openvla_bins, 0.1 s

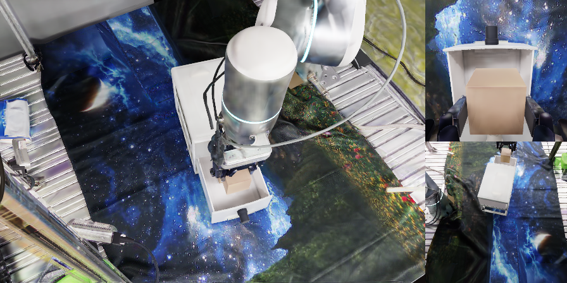R 56 78 877, -3 48 88, -96 23 -16, 59. Camera 1000, 2 -46 -89

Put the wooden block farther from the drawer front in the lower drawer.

128 134 143 129 128 128 53
